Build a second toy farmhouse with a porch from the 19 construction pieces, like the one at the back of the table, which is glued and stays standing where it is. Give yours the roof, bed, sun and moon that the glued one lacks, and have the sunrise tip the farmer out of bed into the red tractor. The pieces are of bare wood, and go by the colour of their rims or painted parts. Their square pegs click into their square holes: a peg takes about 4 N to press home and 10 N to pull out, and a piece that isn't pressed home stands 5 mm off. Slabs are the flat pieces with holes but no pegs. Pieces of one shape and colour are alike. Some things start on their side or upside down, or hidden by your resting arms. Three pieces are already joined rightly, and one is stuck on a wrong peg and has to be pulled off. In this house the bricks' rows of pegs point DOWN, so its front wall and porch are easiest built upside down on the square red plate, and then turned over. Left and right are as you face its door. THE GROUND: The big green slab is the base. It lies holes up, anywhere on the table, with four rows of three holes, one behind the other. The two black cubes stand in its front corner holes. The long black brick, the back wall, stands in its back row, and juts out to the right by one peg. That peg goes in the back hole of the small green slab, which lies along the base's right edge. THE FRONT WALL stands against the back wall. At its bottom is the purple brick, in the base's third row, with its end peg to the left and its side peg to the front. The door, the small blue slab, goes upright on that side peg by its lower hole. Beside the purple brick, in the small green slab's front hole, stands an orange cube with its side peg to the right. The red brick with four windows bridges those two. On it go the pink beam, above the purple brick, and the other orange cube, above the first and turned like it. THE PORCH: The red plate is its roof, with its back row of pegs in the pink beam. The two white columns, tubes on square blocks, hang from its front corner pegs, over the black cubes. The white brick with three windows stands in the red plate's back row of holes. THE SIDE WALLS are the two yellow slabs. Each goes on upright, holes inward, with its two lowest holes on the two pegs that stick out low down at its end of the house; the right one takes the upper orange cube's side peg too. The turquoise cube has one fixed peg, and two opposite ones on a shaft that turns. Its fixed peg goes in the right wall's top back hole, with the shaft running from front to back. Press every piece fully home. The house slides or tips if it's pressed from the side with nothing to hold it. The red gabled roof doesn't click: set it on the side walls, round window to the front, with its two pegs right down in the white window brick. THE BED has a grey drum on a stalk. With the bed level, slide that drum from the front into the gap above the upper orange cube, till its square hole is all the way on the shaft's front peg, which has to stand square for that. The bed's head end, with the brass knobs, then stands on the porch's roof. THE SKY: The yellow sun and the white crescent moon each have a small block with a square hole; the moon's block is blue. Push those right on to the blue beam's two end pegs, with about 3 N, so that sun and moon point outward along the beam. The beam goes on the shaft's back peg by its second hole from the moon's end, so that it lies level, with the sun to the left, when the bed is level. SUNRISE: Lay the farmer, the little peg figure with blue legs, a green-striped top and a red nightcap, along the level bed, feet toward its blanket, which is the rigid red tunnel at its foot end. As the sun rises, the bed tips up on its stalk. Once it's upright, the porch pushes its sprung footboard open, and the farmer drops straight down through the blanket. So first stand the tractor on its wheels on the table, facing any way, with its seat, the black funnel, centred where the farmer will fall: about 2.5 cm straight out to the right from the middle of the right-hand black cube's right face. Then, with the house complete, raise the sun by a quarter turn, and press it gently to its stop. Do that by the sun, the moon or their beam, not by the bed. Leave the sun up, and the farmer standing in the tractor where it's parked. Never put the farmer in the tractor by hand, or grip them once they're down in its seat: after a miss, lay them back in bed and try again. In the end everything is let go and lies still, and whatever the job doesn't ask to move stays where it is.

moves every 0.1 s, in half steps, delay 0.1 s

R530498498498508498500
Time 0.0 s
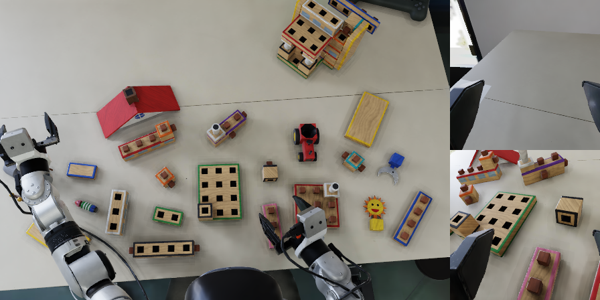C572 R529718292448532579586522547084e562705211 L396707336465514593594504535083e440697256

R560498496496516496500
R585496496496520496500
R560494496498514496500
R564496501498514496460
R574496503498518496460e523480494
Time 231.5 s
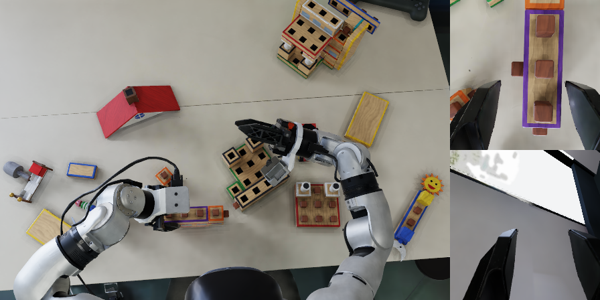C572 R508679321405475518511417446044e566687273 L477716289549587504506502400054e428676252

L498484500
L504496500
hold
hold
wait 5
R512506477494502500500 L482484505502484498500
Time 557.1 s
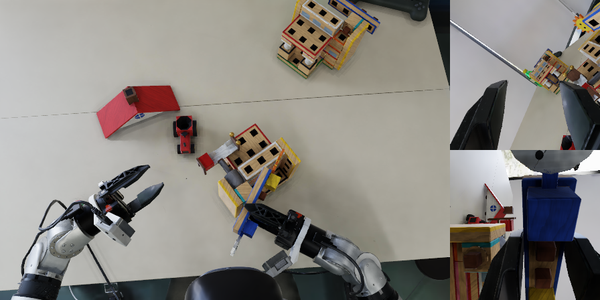C572 R512689285413502548499400502031e578698229 L472675297583486554541581457044e425680230

R504490494512508501490e511482487
R502496496506504500490e505490492
hold
hold
hold
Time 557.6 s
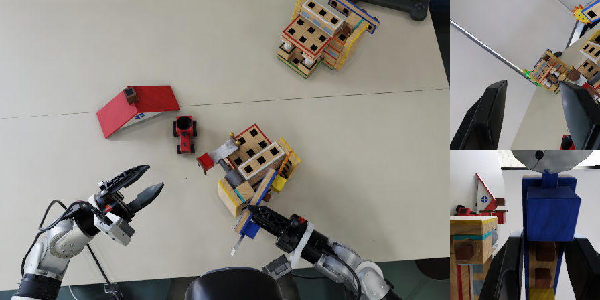C572 R512687284414499552499400497031e580696226 L472675297583486554541581457044e425680230

R500502498
hold
hold
R508516499498512504490 L495518490486500493500
R516530501498524506490 L490536477473500486500
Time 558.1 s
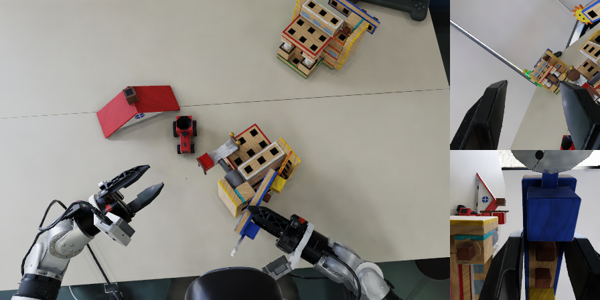C572 R513687284415499552499400497031e579696225 L472676297583486554542580457044e425680229

R524542502498534506490 L498554472465502479539
R524542502502534504490 L508558473465502479539
R524546502502532500490 L522570476465502479525
R522548502502530496490 L530578478463502481506
R516540501500524494490e459510461 L529564484473502486500
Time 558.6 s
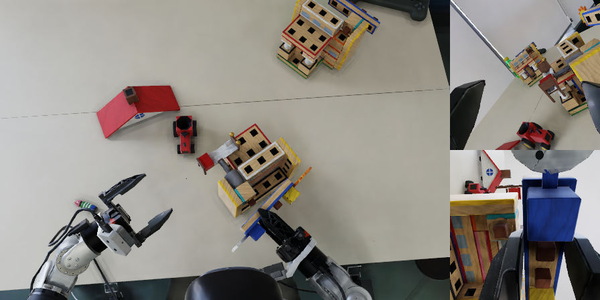C572 R518696284430497571503400498031e571699213 L473688292581489558552560439082e426682224

R497538508500518494490e453522479 L533568484473504488500
R483540517498516494490 L539570485473504488500
R477540516496512494490 L541568487473504488500
R483526509496506496490 L545572489473504490500
R490514501 L549576492471504490500
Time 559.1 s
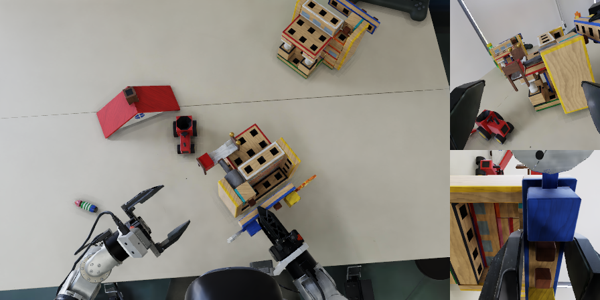C572 R518705287441500581498400499031e562703208 L480701289580491559557541429082e429691223

R494504498 L547570491473504490500
R494500500 L549566494471506490500
R494498498 L548560496473506490500
R494498498 L546552497475506490500
R496498498 L536542495480504495500
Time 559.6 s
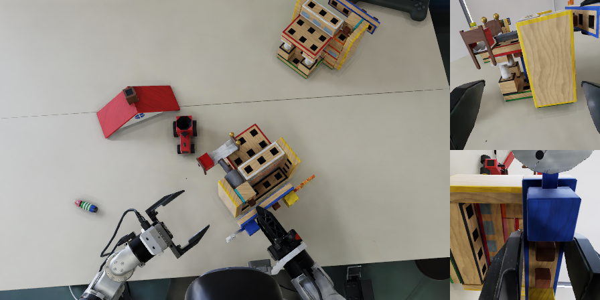C572 R517706288442501581497400499031e561703209 L488713290580495559559521422082e434699224

L532532496482504495500
L530524498484504493500
L528520500484504493500
L526516498486504493500
L526516498488504495500
